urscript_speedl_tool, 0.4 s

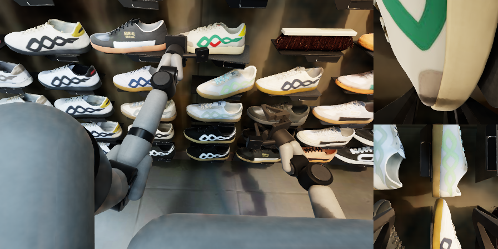R 262 455 463, -34 1 94, -1 -100 0, 88. L -20 285 677, 18 2 98, 1 100 -2, 38. Base. Camera 622, 0 73 68, 100 0 0

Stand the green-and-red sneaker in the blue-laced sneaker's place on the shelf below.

speedl(in_tool([0.000, 0.000, 0.000, 0.00, 0.00, 0.00]), a=5) # right
rq_move(3) # right
speedl(in_tool([-0.001, 0.024, 0.002, -0.08, 0.00, 0.00]), a=5) # left
rq_move(191) # left
set_base([0.000, 0.000, 0.000])
